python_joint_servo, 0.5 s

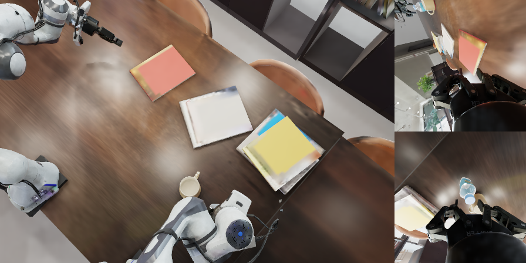R joints 4 -22 -19 -161 8 143 -72, 377 -364 173, 12 18 -98, -77 64 2, 62. L joints 28 45 3 -87 -64 99 59, 667 446 141, 30 -84 -46, 14 51 -85, 48. Camera 300 -326 1198, 24 20 -95, 64 -77 0
right.servo_j([0.071, -0.386, -0.333, -2.804, 0.141, 2.502, -1.259])
right.gripper.move(0.062)
left.servo_j([0.492, 0.783, 0.059, -1.521, -1.122, 1.732, 1.035])
left.gripper.move(0.048)

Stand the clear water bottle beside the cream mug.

right.servo_j([0.011, -0.604, -0.271, -2.699, 0.056, 2.199, -1.153])
left.gripper.move(0.047)
